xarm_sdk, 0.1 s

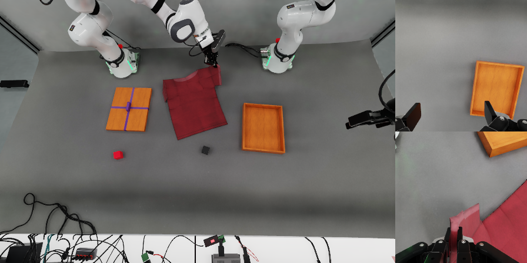R 104 106 152, 17 39 -90, 90 -43 -1, 12. L 599 545 413, -6 2 -100, 1 -100 -2, 89. Camera 800 30 941, -34 -4 -94, 0 100 -4
right.set_servo_cartesian([103.5, 105.9, 152.4, -179.3, -25.3, 64.2])
right.set_gripper_position(113)
left.set_servo_cartesian([598.7, 545.5, 413.3, -178.6, 3.1, 0.9])
left.set_gripper_position(850)

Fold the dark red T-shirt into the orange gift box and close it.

right.set_servo_cartesian([89.9, 140.1, 114.4, -180.0, -24.0, 66.0])
right.set_gripper_position(2)
left.set_servo_cartesian([598.7, 545.5, 413.4, -178.6, 3.1, 0.9])
